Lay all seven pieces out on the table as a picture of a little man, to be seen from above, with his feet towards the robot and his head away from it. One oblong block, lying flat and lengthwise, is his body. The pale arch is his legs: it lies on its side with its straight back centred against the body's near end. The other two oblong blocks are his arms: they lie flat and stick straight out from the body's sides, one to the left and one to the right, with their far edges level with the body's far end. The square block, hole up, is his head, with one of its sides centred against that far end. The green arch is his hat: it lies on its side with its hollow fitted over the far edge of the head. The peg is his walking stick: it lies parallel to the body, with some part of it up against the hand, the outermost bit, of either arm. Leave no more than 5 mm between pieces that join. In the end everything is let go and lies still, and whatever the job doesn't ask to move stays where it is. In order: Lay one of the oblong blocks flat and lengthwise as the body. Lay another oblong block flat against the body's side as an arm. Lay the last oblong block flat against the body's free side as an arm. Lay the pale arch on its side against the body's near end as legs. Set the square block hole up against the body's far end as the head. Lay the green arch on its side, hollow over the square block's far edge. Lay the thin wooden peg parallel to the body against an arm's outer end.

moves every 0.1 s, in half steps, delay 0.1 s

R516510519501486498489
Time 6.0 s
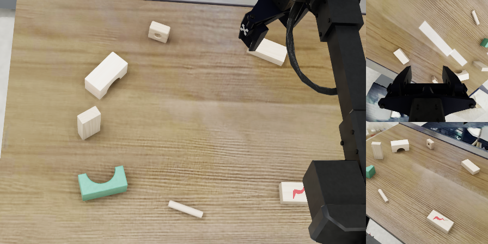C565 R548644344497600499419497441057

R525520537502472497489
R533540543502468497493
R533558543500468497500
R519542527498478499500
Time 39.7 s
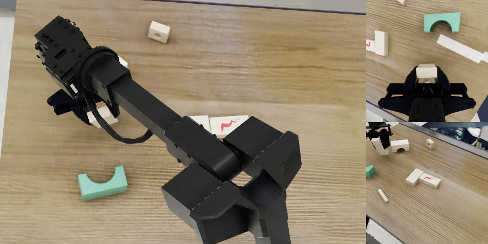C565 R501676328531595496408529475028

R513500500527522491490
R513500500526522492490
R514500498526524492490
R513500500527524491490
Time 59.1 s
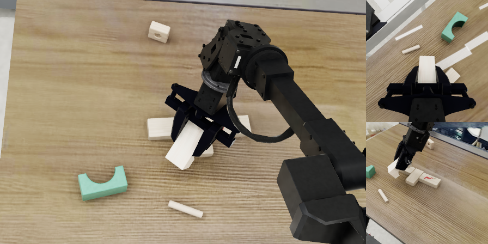C565 R529672317482590461423512562029

R532498491525516477490
R532498491524516475490
R530500490527518475490
R527502491527516475490
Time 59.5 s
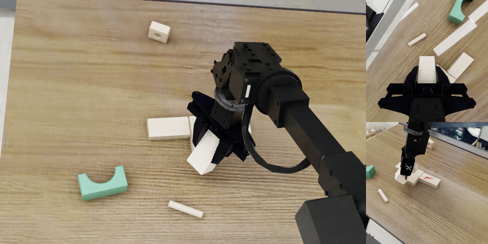C565 R536672316495597477435514575029

R527502491524514475490
R527502491524514475490
R527504491525516477490
R527506491525514477490
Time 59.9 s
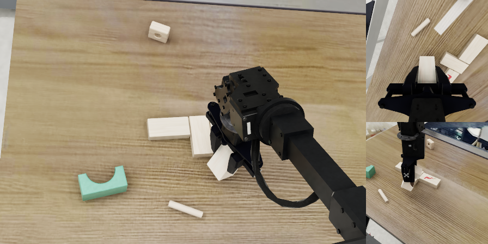C565 R543672314513599493448513584029

R527508491524514475490
R526508489524514475490
R526512489523512477490
R520518490517508480490
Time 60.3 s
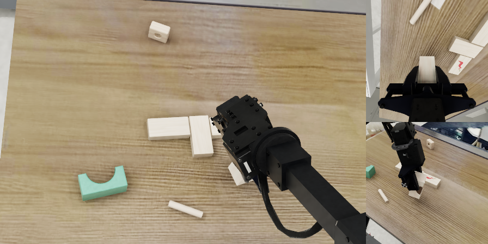C565 R549673312531595506462507592029

R514520491511506486490
R510520493506504489490
R508520493504504491490
R505518496502500494490
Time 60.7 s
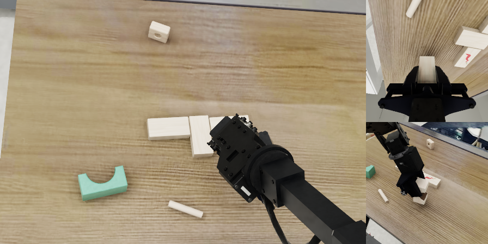C565 R552675311542590513468501595029

R502520494
R500520497
R500522497
R500520497
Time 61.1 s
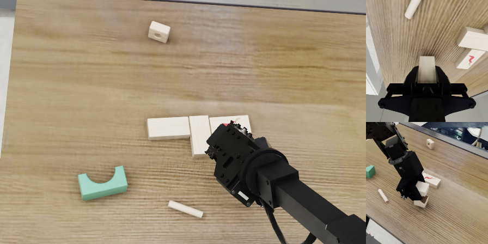C565 R553677311543589514469500595029

R500516497
R501510498
R501508498
R500508497
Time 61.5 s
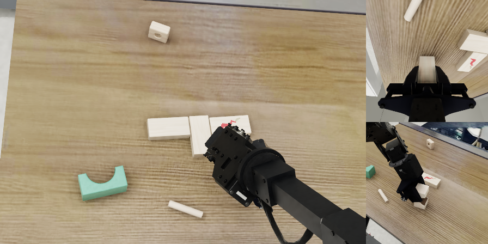C565 R553679311543589514469501595029

R500508497
R501504498
hold
hold
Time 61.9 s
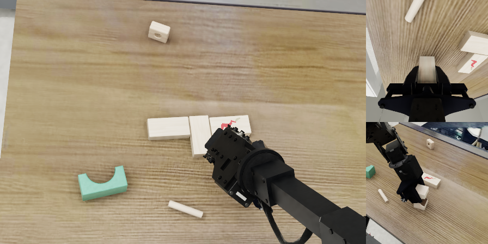C565 R553679310543589514468501595029

R500502500500500500514
R500502500501500498514
R500502500500502500510
hold
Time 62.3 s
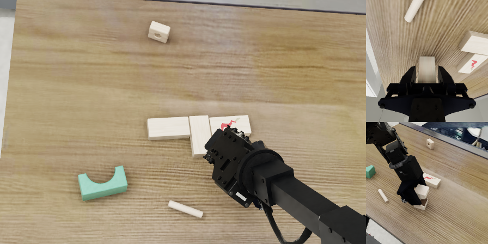C565 R553680310544589514468501595040

hold
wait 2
R499494502
R498490503502500501500
R502460501
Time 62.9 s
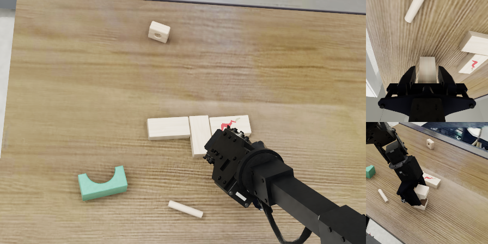C565 R553680310544589513469501595041

R506432502502502501500
R504430505496494505500
R501444506488484509500
R505468504480480513505
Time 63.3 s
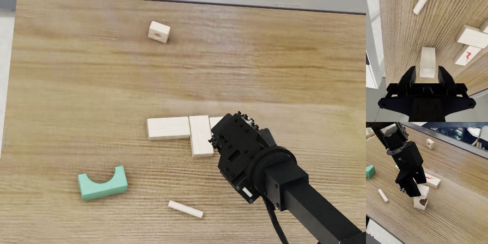C565 R552671310541590511462506592041

R506484502476480512505
R509490502476480512500
R510492500476480512500
R510492500476480512500
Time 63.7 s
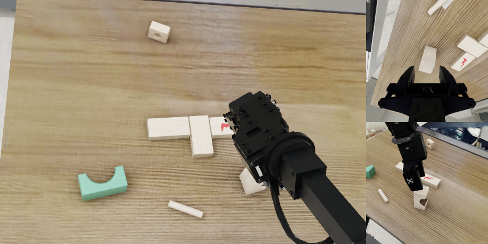C565 R551667311531595503445516582045

R507494500474480511500
R507496500474478511500
R507496500473478512500
R507496500473478512500
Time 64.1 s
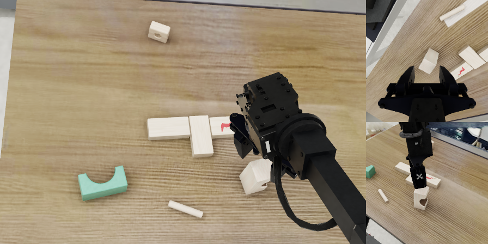C565 R552666311524597492429523566045

R507498500473478512500
R506498499473478512500
R506498499473478512500
R507498500475478513500
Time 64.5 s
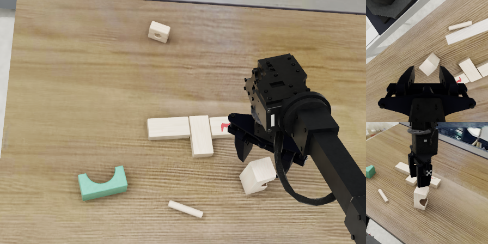C565 R552666311518596478416527547045

R507500500473478512500
R506500499473478512500
R504500501473476512500
R506498499473476512500
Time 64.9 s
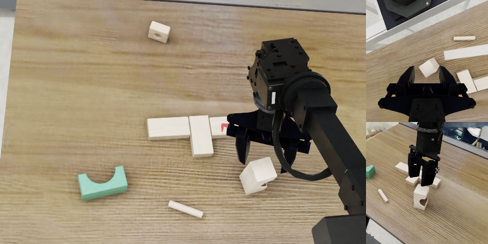C565 R552666311515592465407525526045

R506500499473478512500
R504500501478482509500
R503500500482484507500
R501498498485484506500
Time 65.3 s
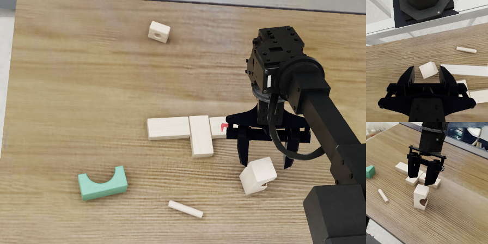C565 R552666311516587453402521507045

R503498500486486505500
R503498500480480507500
R503500500474474511500
R503502500472474511500
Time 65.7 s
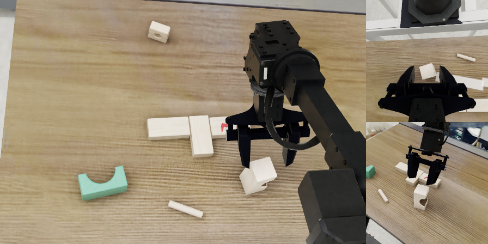C565 R552666311517582446401515493045

R504502501473474509500
R502506501474472511500
R500510500473472512500
R500506500482484507500
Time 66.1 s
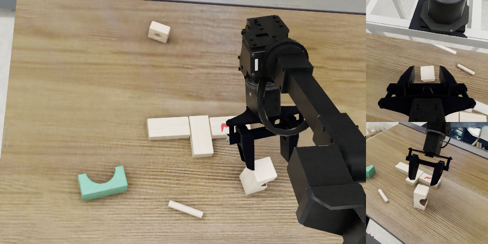C565 R553667311521574436404504473045

R500502500493494500500
hold
hold
hold
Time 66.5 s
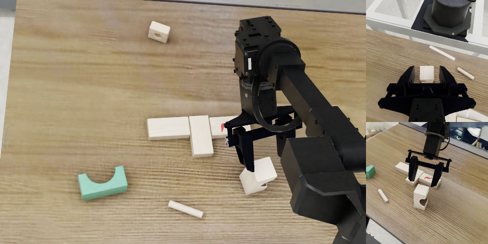C565 R553668311523571433405501468045

hold
hold
hold
hold
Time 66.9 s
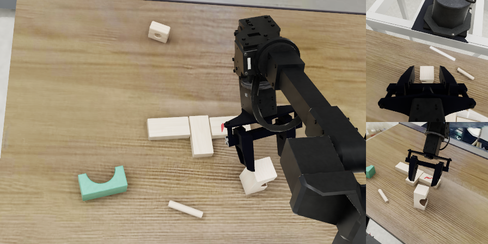C565 R553668311523570433405501468045

hold
R501516498500506500500
R504530495500510500500
R504538495500510500500
R502536497502508501500
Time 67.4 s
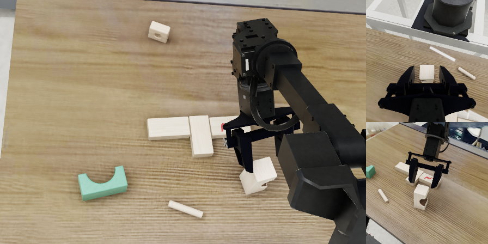C565 R553670311523570432405500468045

R500528497500504500500
R497520498
R498512499501502498474
R498508499503504500474
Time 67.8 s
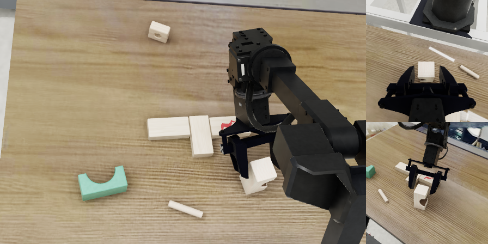C565 R553675311523569432405500468041

R501504498503504500484
R501504498503504500492
R501504498503504500492
R501504498503504500491
R503484502504502501490
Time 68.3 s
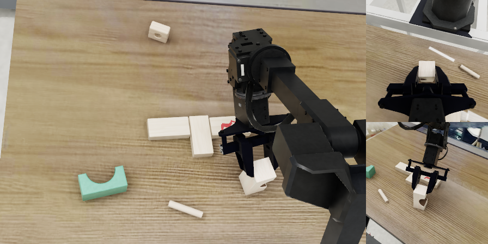C565 R553675311523570432405500468028

R504464505504498501490
R502470504
R500480503
R500490503
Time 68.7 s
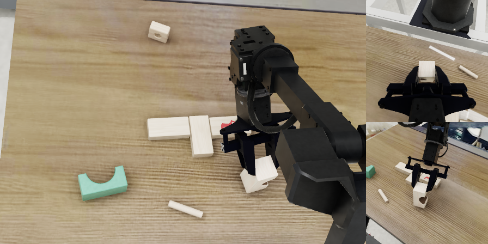C565 R553673311522571433405500469028

R502490501
R500490503
R502490501
R502492501
R500496500
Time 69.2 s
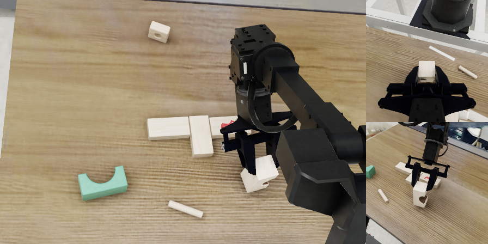C565 R553672311522570433405500469028

hold
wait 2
R494494498510510493490
R485490496520522487490
R482492497526526485490
